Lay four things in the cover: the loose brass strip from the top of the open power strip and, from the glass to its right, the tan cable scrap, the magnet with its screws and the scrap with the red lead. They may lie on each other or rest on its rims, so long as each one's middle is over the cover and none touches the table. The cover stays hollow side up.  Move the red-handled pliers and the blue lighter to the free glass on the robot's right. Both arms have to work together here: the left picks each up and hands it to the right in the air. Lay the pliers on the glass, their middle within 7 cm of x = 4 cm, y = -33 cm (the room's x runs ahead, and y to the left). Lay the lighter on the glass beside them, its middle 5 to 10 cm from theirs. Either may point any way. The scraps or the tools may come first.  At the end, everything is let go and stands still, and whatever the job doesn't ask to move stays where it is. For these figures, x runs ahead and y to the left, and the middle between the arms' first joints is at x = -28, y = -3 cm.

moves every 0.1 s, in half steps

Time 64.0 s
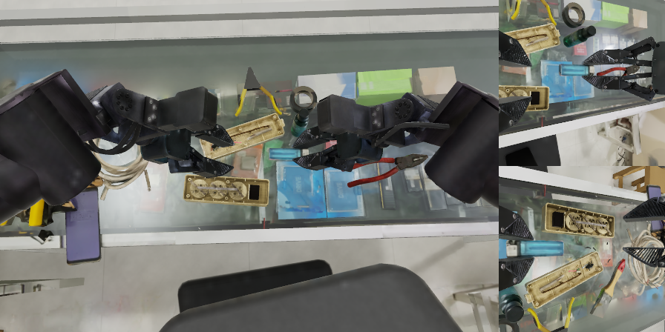C578 R524693298442582500501500600021e622628241 L490679293558581497497499400037e394616236

R570512526498498498490 L450486498
R578514532500498498490 L448488498
R551508520 L464494499
R553508520 L472496500e489498481
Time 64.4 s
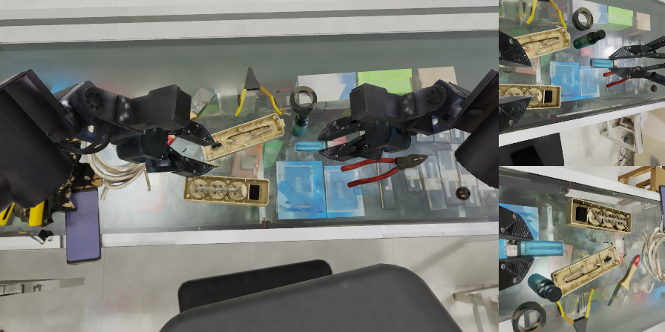C578 R535694302442582499498500600021e626622239 L483677293558581497497499400037e390613232

R559508521500498500490 L476496496e491500481
R578514530 L470498498
R551508520 L478500498
R551508518500500498490e505496492 L488500501
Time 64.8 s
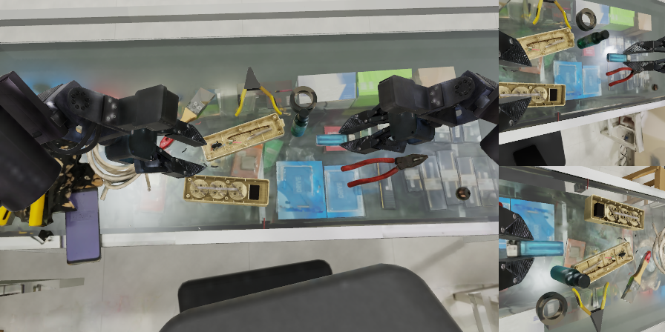C578 R546696306442582498497500600021e629619238 L479676293558581497497499400037e389612229

R561508521e505496492 L494502500
R576512530500500498490 L494502500
R551508520 L496502500
R548512522 L496502500
